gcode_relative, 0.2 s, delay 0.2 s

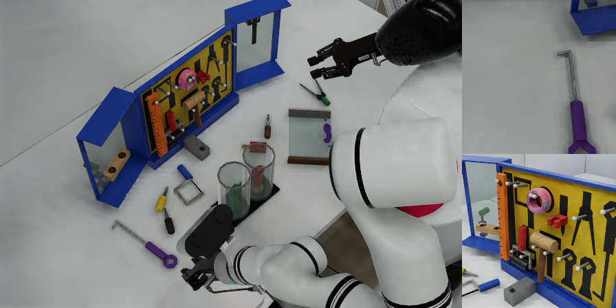R 372 -169 164, 59 69 -42, 76 -65 0, 30. L 256 284 57, 61 8 -79, 13 -99 -1, 22. Camera -146 582 1050, 43 -42 -80, -70 -72 0

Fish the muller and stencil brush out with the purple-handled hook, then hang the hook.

T1 G91 G1 X0.0 Y0.0 Z0.0 A0.0 B0.0 C0.0 S29.4
T2 G91 G1 X25.6 Y5.1 Z1.4 A0.4 B0.1 C-0.2 S22.7
